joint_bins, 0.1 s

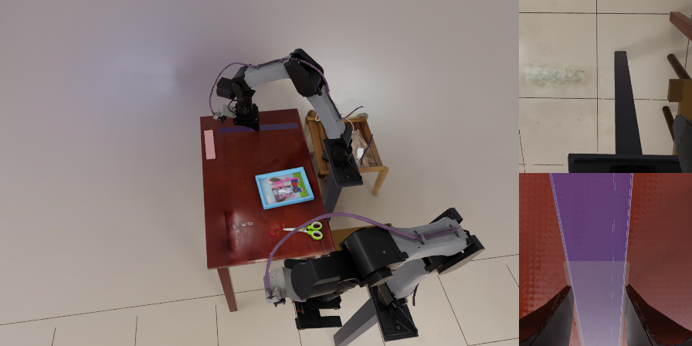R joints -31 124 92 -61 0 -28, 304 -459 30, -4 2 -100, -5 -100 -2, 28. L joints 11 85 106 -85 3 10, 277 310 297, 43 3 -90, 1 -100 -2, 86. Camera 411 487 1076, -7 -56 -82, -99 13 0

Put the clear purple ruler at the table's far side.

128 128 129 127 128 128 75 128 128 128 128 128 128 254
